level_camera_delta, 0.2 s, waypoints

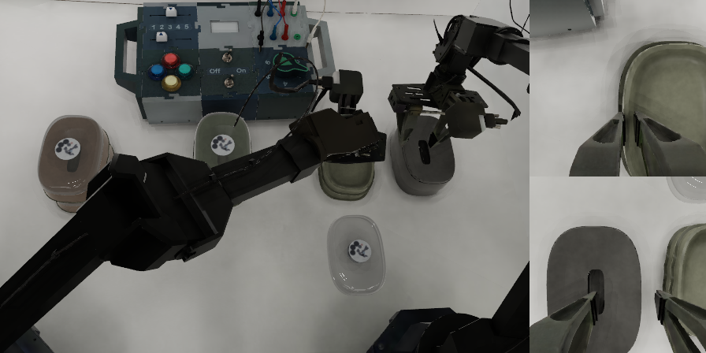R 324 686 374, -7 93 -37, -100 -9 -3, 47. L 172 723 363, 0 94 33, 100 1 -4, 6. Camera 767, 8 92 40, 100 -8 0

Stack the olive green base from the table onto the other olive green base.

R499492500502500500499 L502504498500501500494
